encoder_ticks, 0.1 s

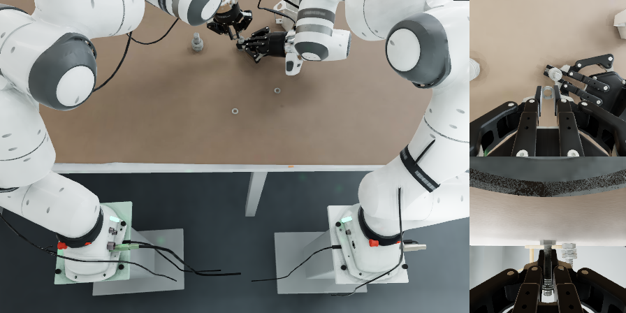R joints -1 25 25 -123 113 141 28, 558 -33 24, 33 85 -41, -93 36 -1, 10. L joints -28 17 -14 -109 0 140 -40, 538 -11 93, 14 -21 -97, 4 -98 21, 18. Camera -219 6 985, 37 -2 -93, 0 -100 2
2041,2334,2329,643,3330,3651,2363,10,1734,2245,1893,811,2045,3638,1594,18

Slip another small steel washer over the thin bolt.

2044,2338,2328,644,3322,3660,2367,0,1711,2273,1906,868,2086,3600,1545,0
